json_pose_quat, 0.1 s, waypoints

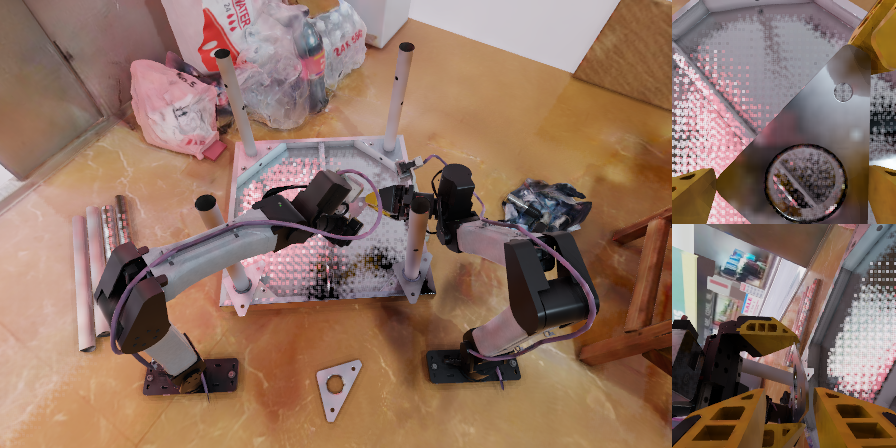R 321 -95 216, 21 98 -8, 38 -15 -91, 27. L 303 -19 195, 57 -36 -74, -64 -76 -13, 82. Camera -145 4 900, 51 -2 -86, -4 -100 0
{"right": {"position": [0.321, -0.095, 0.216], "rotation": [0.646, -0.731, -0.074, -0.207], "gripper": 0.027}, "left": {"position": [0.303, -0.019, 0.195], "rotation": [0.066, 0.867, -0.343, 0.355], "gripper": 0.082}}

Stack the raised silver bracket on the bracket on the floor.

{"right": {"position": [0.313, -0.129, 0.215], "rotation": [0.645, -0.733, -0.064, -0.206]}, "left": {"position": [0.269, -0.003, 0.183], "rotation": [0.067, 0.885, -0.325, 0.326], "gripper": 0.041}}
